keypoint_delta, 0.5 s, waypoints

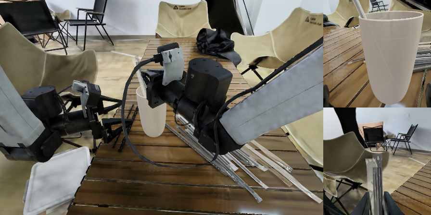R -41 190 407, -62 -11 77, 78 -1 63, 15. L -119 291 380, 90 7 43, 43 2 -90, 97. Camera 387, -1 59 81, 100 2 0

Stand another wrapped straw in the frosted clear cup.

R500498500498494497506494503 L501509489502501484507510496
